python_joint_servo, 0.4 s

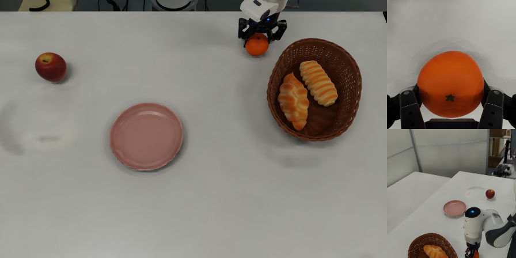R joints 25 -2 16 -144 1 141 40, 349 302 20, 0 1 -100, 0 -100 -1, 66. Camera 997 120 751, -42 0 -91, -6 100 3
arm.servo_j([0.437, -0.038, 0.272, -2.509, 0.011, 2.462, 0.702])
arm.gripper.move(0.066)

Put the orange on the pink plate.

arm.servo_j([0.433, -0.059, 0.272, -2.483, 0.014, 2.411, 0.701])
arm.gripper.move(0.026)
